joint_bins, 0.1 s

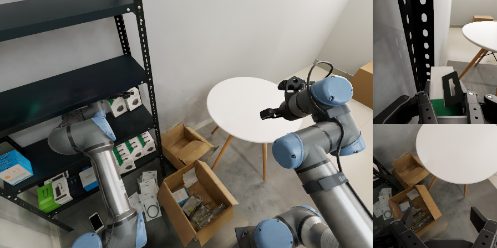R joints -73 -53 -111 -76 81 15, 376 -397 1207, 52 -1 -86, -2 -100 0, 88. L joints -69 -149 -59 -26 31 49, 945 309 922, 59 -69 -42, -76 -65 0, 43. Camera -114 -15 1759, 66 -4 -75, -7 -100 -1

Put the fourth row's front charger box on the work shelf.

128 128 128 128 128 128 255 129 126 131 124 127 131 7
